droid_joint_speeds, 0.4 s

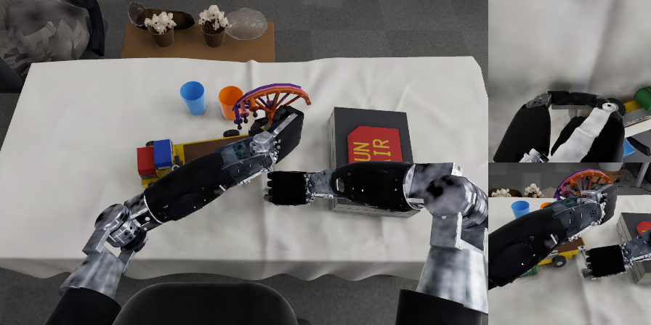R joints -97 -40 125 -86 27 -3 -28, 369 -106 11, 29 32 -90, -13 95 29, 0, tips 27 31 139, 16 53 137, 2 26 75, -14 30 76, -32 34 79. L joints -76 7 -48 -67 -105 -25 -36, 485 -88 177, 86 7 -50, 8 -100 -1, 19, tips -16 28 139, -5 71 136, 6 33 70, 22 35 69, 39 39 69. Camera 112 -23 772, 42 0 -91, -1 -100 0

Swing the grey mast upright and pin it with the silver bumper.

[0.01, 0.02, -0.01, 0.07, -0.02, -0.04, -0.02, 1.00, 0.000, 0.000, 0.000, 0.000, 0.000, 0.000, 0.000, 0.000, 0.000, 0.000, 0.000, 0.000, 0.000, 0.000, 0.000, 0.00, 0.00, 0.00, 0.01, 0.00, 0.00, 0.01, 1.00, 0.000, 0.000, 0.000, 0.000, 0.000, 0.000, 0.000, 0.000, 0.000, 0.000, 0.000, 0.000, 0.000, 0.000, 0.000]
